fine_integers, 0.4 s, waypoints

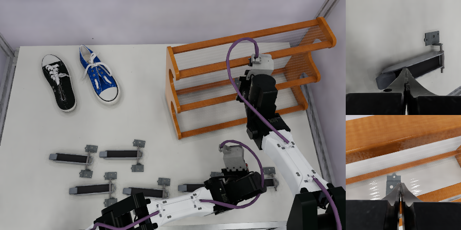R 484 -275 196, 93 -8 -36, -8 -100 1, 2. L 207 -283 32, 55 -49 -67, -11 -84 53, 0. Camera 7 2 1003, 41 -5 -91, -4 -100 4
48410,-27485,19570,25479,-986,17461,246,20685,-28341,3231,24455,885,7866,0

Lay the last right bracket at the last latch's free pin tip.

47800,-27498,23730,25239,-1167,17793,0,20457,-27961,2457,24790,663,7730,0
